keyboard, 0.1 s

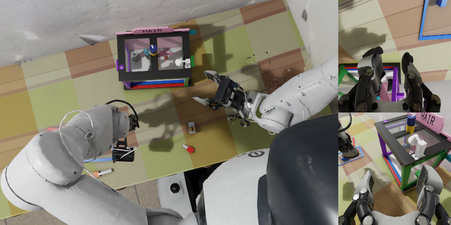R 89 971 167, -90 22 38, 39 2 92, 80. L -160 1087 57, 4 100 6, -100 4 2, 31. Camera 1185, -1 100 8, 100 1 0

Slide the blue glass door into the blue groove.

R> d9 f13 s7 i2 q2 j3 x1 L> a14 f5 s13 k7 q1 x3
